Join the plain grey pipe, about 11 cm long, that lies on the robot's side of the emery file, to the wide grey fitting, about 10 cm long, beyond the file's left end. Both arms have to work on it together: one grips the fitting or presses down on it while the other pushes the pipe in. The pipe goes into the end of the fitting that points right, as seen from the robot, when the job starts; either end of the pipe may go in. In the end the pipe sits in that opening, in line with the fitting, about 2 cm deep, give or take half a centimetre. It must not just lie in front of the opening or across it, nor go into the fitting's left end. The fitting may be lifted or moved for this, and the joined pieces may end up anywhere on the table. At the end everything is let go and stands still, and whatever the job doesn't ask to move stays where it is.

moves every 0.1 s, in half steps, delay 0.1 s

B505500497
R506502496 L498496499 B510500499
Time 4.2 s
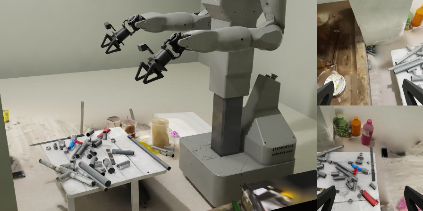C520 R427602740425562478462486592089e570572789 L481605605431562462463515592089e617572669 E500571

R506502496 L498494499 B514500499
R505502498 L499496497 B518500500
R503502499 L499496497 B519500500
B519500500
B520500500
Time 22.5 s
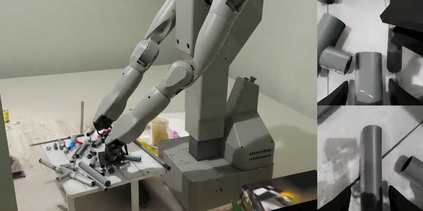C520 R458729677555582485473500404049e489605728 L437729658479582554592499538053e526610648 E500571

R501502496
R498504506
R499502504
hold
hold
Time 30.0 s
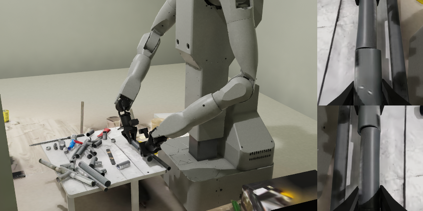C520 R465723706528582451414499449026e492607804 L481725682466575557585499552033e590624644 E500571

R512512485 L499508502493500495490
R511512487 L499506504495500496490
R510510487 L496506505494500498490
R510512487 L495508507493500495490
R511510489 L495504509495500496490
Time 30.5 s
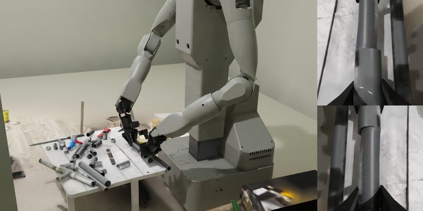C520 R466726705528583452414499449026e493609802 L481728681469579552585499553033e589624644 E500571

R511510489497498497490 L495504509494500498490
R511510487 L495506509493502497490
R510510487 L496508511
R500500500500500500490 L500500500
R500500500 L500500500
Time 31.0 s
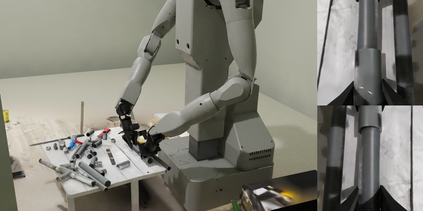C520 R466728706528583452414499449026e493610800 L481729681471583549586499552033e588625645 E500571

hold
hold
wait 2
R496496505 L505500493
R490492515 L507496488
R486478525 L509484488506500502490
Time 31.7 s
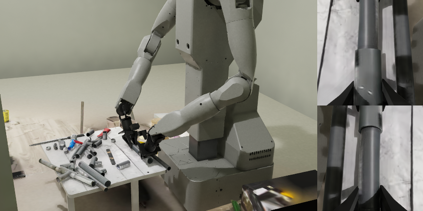C520 R467727706529582451414499448026e493608802 L481728681471582550586499552033e589624644 E500571

R483468532 L511474489510500506490
R478466539 L510474491512500507490
R475470537 L510482497512500507490
R478472528 L507488503511500504490
R486482518 L505492504507500503490
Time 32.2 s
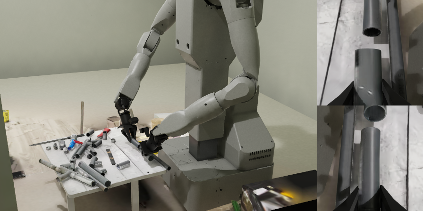C520 R464721712529582451415500448026e492605808 L482723680466574557585499552033e592624642 E500571

R493492508 L499502508
R496500500 L497510507
R500502496 L494514510
R500502496 L494512510
R500506496 L490508509
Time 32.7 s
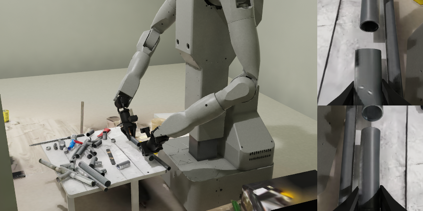C520 R464720713529582451414500448026e492605809 L482724682465573558585499552033e592624643 E500571

R501510492 L492508510
R502510488 L495510507
R501506492 L496508505
R499504497 L497504501
R495504502
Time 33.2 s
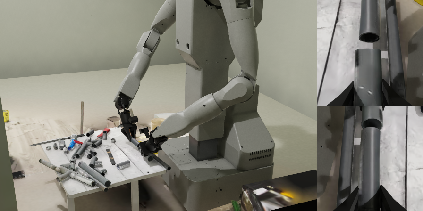C520 R465720711530582451414500448026e492605808 L481725683465573559585499552033e590624644 E500571

R495502502
R497502503
hold
R497502503
R497502501
hold
R500502496
R504504491
R504504491
R505504487
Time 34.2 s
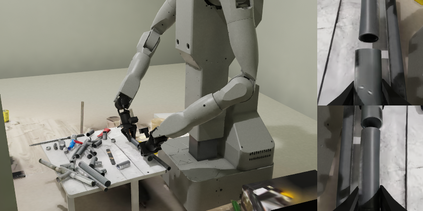C520 R465721710529582451414500449026e492606808 L481725683465573558585499552033e590624644 E500571

R503504486
R504504491
R503502493
R501502496
hold
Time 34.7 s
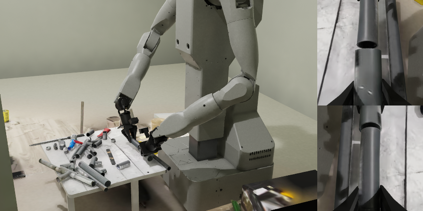C520 R465721708529582451414500449026e492606806 L481725683465573558585499552033e590624644 E500571

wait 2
R503502497
R504502495
R505502493
R505502491
R506504490
R507506492
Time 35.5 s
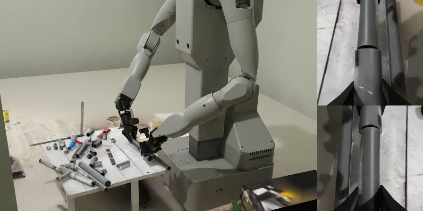C520 R466721707529582451414500449026e492607806 L481725683465573558585499552033e590624644 E500571

R505506493
R504508495
R507508494
R507508494
R507508492 L499502502498500499490
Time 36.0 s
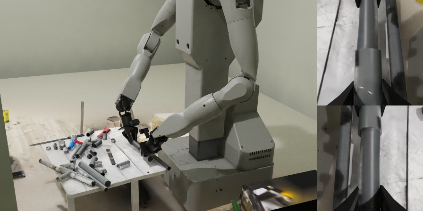C520 R467723706529582451414500449026e492607804 L481725683465574558585499552033e590624644 E500571

R505508491 L500504500497500497490
R508510490 L500508500495500496490
R508512490498500499490 L499510502493500495490
R507510492 L499508502493500495490
R505512493 L499508502493500495490
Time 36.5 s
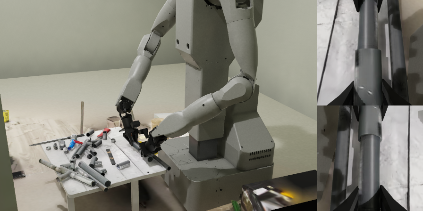C520 R468724704529582451414500449026e493609802 L481726683467577555585499552033e589624644 E500571

R504514495 L503512499490500494490
R504516495498500499490 L503512499490500494490
R504516495 L502512501490500494490
R501512496 L500510500493500495490
R501510496 L500510500
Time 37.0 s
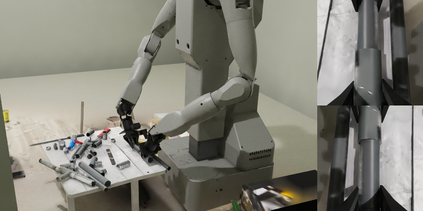C520 R468727703530582451414500448026e493610800 L481729682471582549585499552033e588625645 E500571

R501506498 L500508500
R503504499 L503506499
L503504499
L503504499
L503504499
L503504499
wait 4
R500502500499500497523 L500502500500500500520
R500502500499500497523 L500502500500500500520
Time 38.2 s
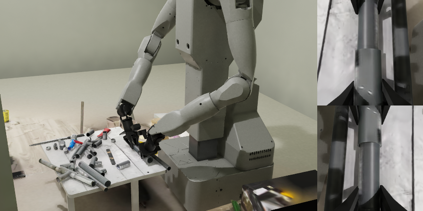C520 R468728703530581450414500448035e494610799 L481729682471582549585499552041e587625645 E500571

R497502501500500500521 L500500500500500500519
R498500499500502500505
hold
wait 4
R499458502 L503460497
R498414506 L502414494
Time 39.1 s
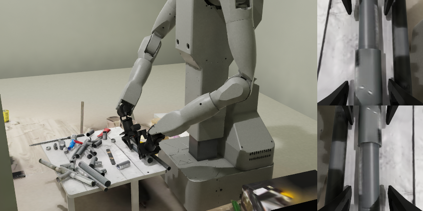C520 R469726702530581450414500449047e493608802 L481727683472582549585498552051e590624643 E500571

R483390521 L508390484
R467398545 L519398462
R462402554 L526402454
R465398546 L532404457
R476436527 L523444475
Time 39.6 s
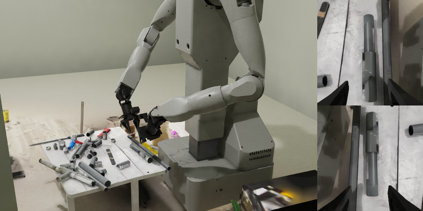C520 R466699709530581449414500449047e490599817 L484699676471582549585499552051e600620635 E500571

R486476514 L511482489
R493502506 L505506498
R503504499
hold
hold
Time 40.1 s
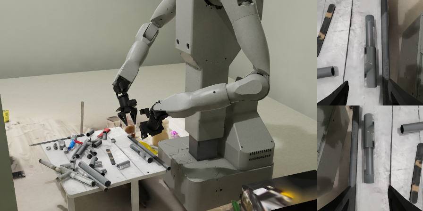C520 R464697710529581449414500449047e489596821 L485697675470582549585500552051e603619632 E500571

hold
hold
hold
hold
hold
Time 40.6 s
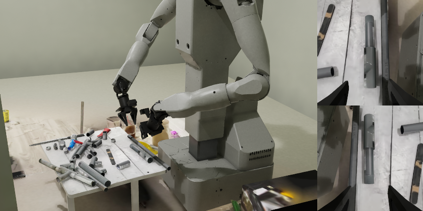C520 R464697710529581449414500449047e489596821 L485697675471582549585500552051e603619632 E500571

hold
hold
hold
hold
hold
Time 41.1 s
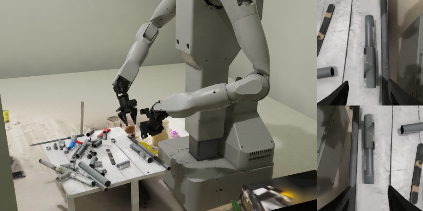C520 R464697710529581449414500449047e489596821 L485697675471582549585499552051e603619632 E500571

hold
hold
hold
hold
hold
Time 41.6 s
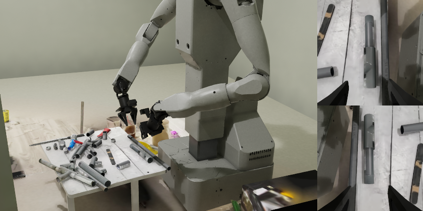C520 R464697710529581449414500449047e489596821 L485697675471582549585499552051e603619632 E500571

done
